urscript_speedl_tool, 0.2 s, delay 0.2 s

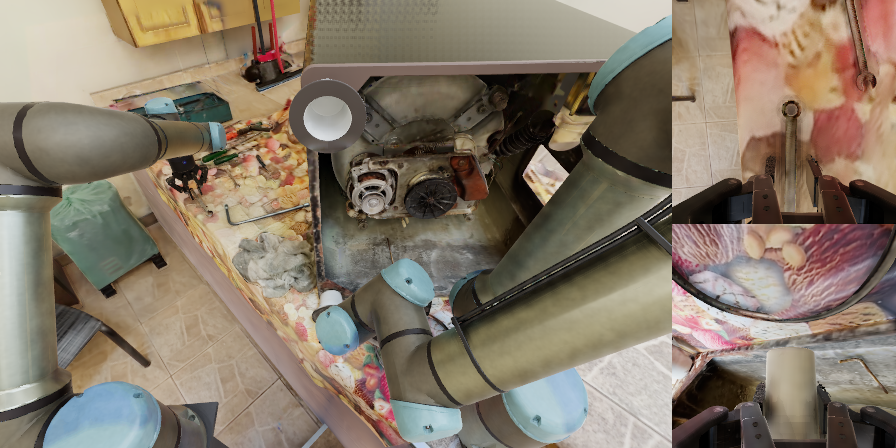R 189 635 407, 60 53 59, -78 23 59, 42. L -489 696 828, 0 100 0, 77 0 64, 29. Camera 717, 0 72 70, 100 0 0

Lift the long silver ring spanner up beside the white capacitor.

speedl(in_tool([0.095, -0.081, -0.046, 0.18, -0.20, 0.45]), a=5) # right
rq_move(250) # right
speedl(in_tool([0.000, 0.000, 0.000, 0.00, 0.00, 0.00]), a=5) # left
rq_move(172) # left
